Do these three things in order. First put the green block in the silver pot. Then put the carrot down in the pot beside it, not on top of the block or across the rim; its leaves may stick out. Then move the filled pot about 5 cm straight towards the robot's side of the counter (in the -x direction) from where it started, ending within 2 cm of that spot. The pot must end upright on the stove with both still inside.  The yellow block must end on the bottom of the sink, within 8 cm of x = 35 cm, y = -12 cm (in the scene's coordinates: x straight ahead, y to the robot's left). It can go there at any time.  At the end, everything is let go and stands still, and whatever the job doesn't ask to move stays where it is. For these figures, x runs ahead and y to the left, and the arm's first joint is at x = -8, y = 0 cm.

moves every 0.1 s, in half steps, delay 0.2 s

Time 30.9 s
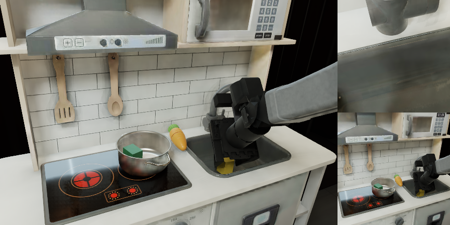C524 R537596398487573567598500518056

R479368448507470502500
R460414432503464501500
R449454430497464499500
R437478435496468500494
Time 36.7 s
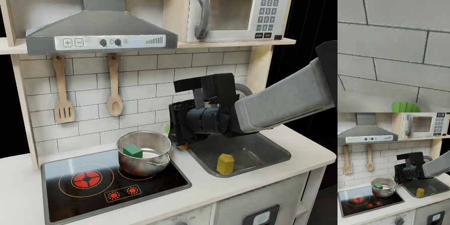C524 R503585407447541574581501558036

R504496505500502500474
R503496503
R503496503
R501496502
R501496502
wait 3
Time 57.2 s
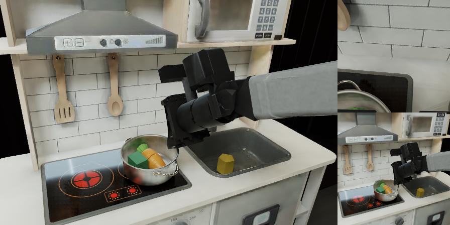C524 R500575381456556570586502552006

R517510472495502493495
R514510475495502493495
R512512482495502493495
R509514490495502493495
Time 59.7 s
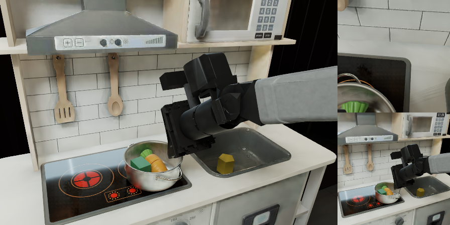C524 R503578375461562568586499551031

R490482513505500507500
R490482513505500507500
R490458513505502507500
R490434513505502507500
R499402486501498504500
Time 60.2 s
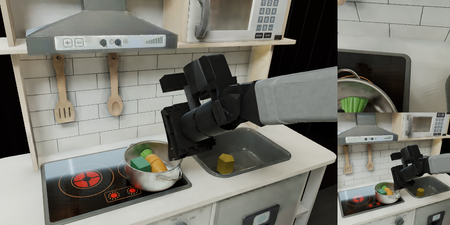C524 R503578376460561568586499551030

R510390455495494498500
R522416425486490493500
R527438410484488491500
R527462412484488491500
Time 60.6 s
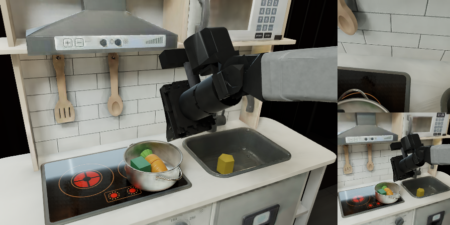C524 R502565376459560569586499551030

R525480423486488491500
R522482437488490492500
R518480454491492495500
R514472460497492497500
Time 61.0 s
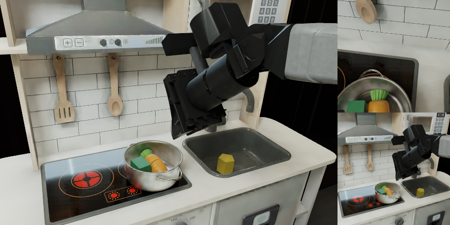C524 R504560366458566563583500555030

R510468466498494501500
R510466466500494500500
R509464468501494502500
R509466468501494502500
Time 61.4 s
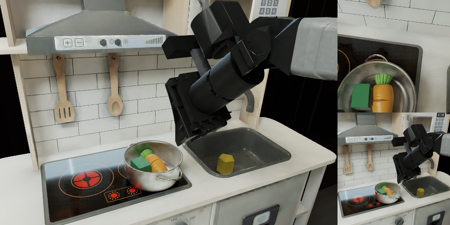C524 R506560361459570559582500558030

R509466468501494502500
R509468473501494502500
R506470478
R506472483
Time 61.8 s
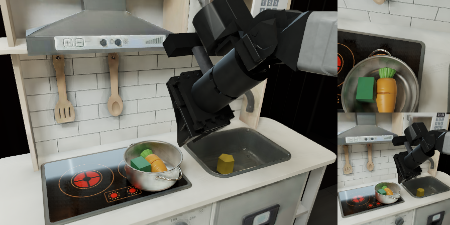C524 R507559359459571557581500559030

R505472485503496503500
R505472485503496503500
R504472488506496504500
R503474490506498504500
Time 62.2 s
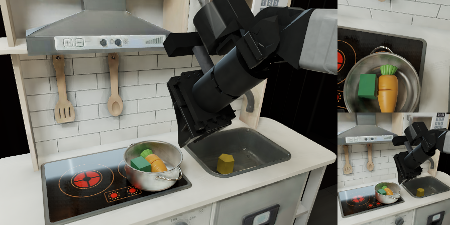C524 R507559358458572556581500559030

R502484493
R499496498
R500506500
R500508500
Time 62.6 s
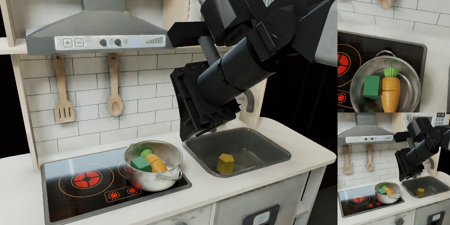C524 R507555356456569558580500560030

R501506502
R501506502
R501506502
R501506502
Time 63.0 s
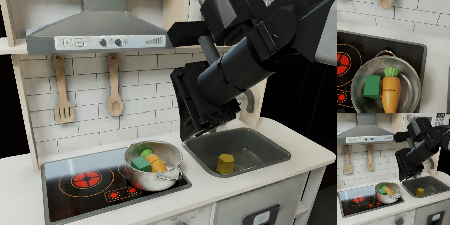C524 R507555356456569558580500560030

R501506502
R501506502
R501506502
R501506502
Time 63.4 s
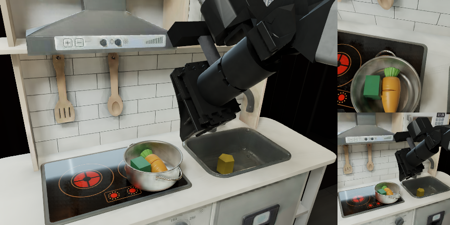C524 R507555356456569558580500560030

R501506502
R501506502
R501506502
R500506500
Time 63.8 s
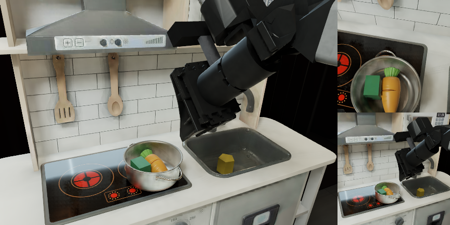C524 R507555356456569558580500560030

R500506500
R500506500
R500506500
R500504500
done
